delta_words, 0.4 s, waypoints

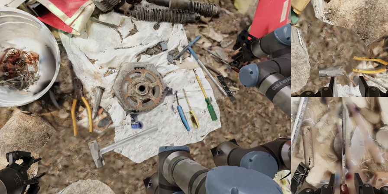R 591 844 287, 0 100 0, 51 0 86, 34. L -194 651 -136, 25 96 9, -27 -2 96, 42. Camera 899, 19 98 12, 98 -19 0

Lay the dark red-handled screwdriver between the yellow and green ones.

R left 1 down 8 away 1 tipaway 0 close 10 L right 0 tipaway 0 open 1
